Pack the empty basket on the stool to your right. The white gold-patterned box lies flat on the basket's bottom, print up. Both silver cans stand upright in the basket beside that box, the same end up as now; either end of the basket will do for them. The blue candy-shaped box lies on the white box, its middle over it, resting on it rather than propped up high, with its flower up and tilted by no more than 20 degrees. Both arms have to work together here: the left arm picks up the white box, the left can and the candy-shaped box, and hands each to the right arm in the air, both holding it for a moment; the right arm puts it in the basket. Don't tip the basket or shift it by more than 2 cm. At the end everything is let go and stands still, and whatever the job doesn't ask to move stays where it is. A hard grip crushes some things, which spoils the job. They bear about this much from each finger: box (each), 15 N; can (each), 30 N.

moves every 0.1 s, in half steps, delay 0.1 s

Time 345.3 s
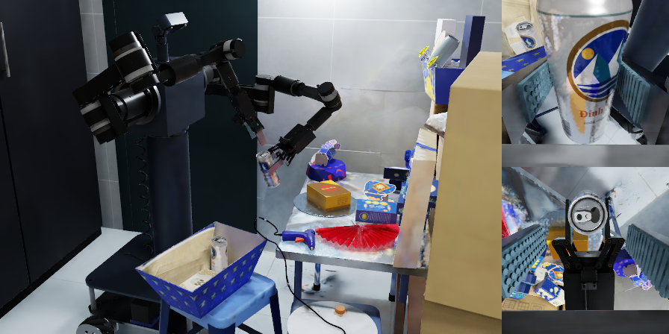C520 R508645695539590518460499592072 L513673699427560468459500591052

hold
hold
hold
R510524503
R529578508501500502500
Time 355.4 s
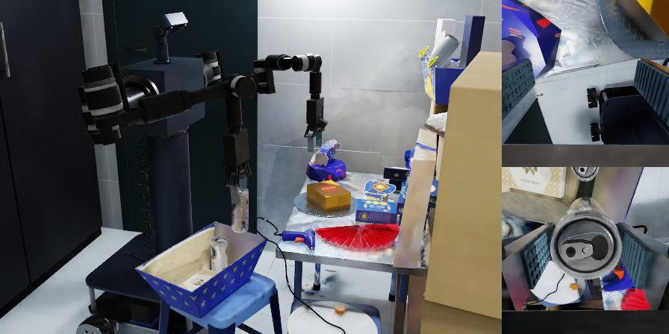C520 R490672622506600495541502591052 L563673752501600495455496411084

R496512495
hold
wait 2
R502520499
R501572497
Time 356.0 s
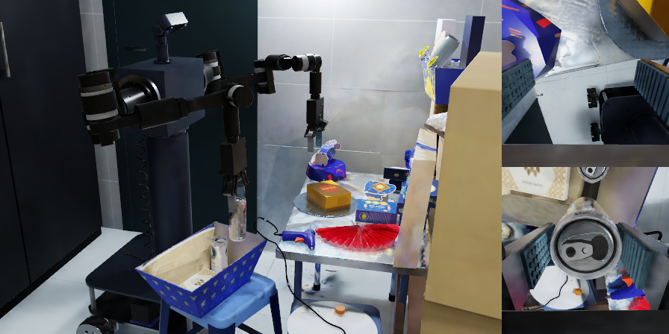C520 R489676620506600495542502591052 L563673752501600495455496411084

R495628498502500499500
R484652504
R474640510502498499500
R476592509
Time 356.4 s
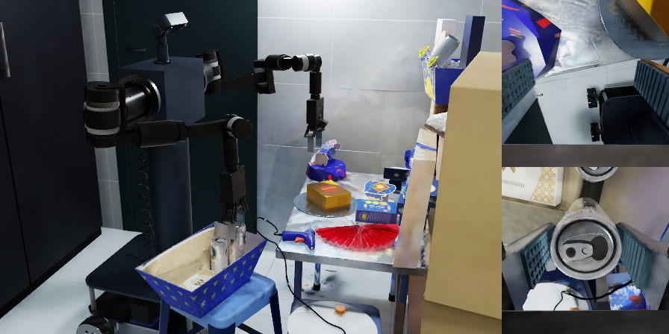C520 R488702621507600495541501591052 L563673752501600495455496411084

R484538504
R496508501
hold
hold
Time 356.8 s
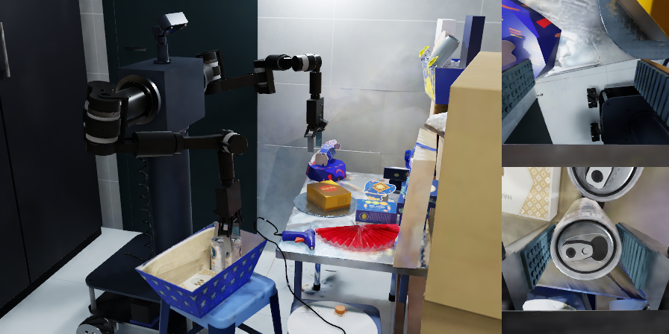C520 R485710621507600496540501591052 L563673752501600495455496411084

hold
R502510499
R502520499
R500522500499500503500
R500514500
R500508500
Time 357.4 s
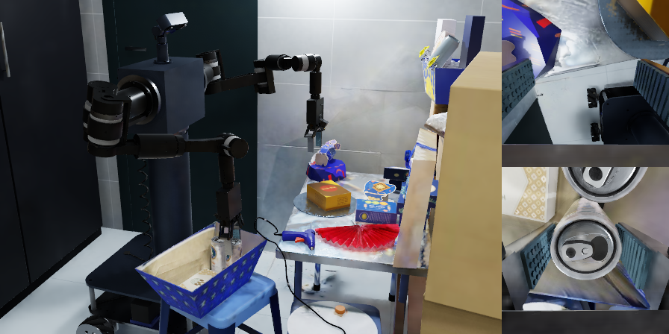C520 R485713622506600496540501592052 L563673752501600495455496411084

R500506500
R500506500
R500508500
R500506500500500500533
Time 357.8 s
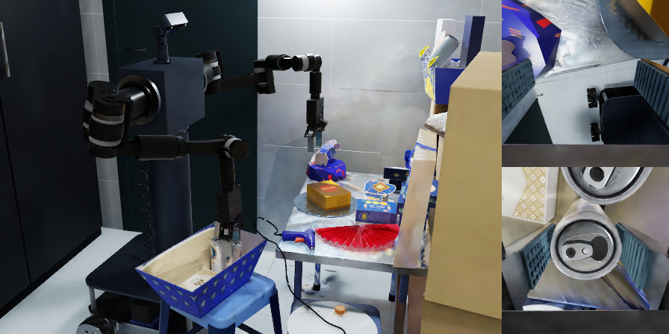C520 R485715622506600495540502592052 L563673752501600495455496411084

R500502500500500500533
R500500500500500500524
R500500500500500500507
hold
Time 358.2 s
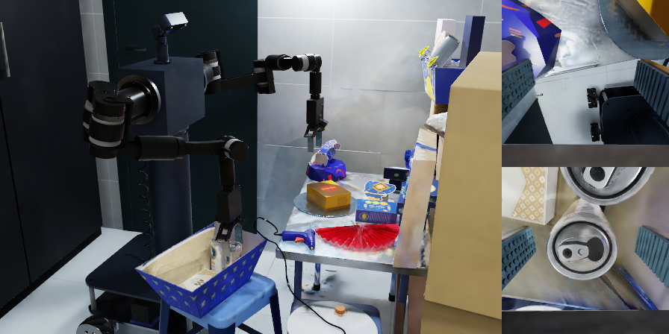C520 R485715622506600495540502592084 L563673752501600495455496411084

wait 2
R500488500
R500476500
R500474500
R500476500
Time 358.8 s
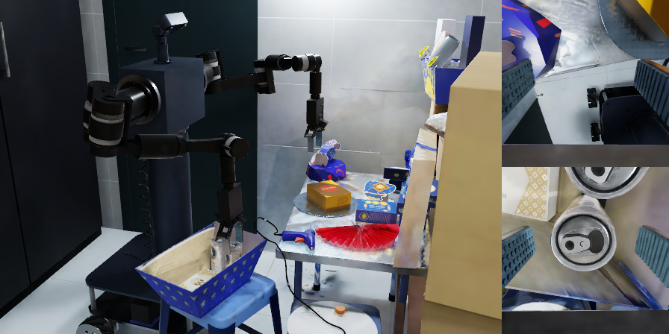C520 R485712621506600495540502591084 L563673752501600495455496411084

R500472500
R500476500
R500488500
hold
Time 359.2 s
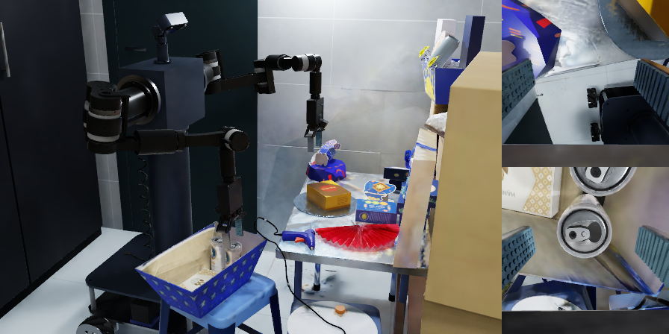C520 R486708621506600495541502591084 L563673752501600495455496411084

hold
hold
L501502502500498500500
L503504507502492499500
L508506514506486498500
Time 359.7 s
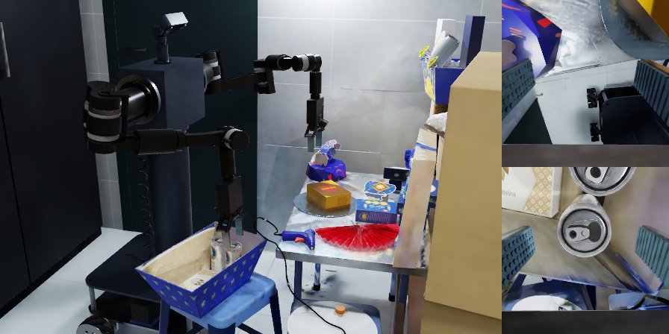C520 R486707621506600495541502591084 L564673752502600495457497410084

L510510520507480497500
L512512526509472496500
L512514532511468496500
L516514537511464494500
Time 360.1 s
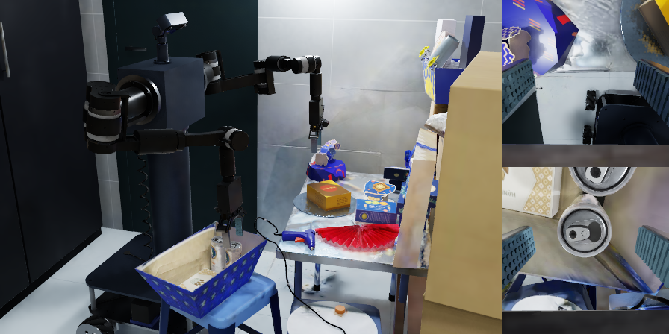C520 R486707621506600495541502591084 L566675756505600502474503404084

L517514540512460491500
L519514544513456489500
L519514544513456489500
L518512547512454487500
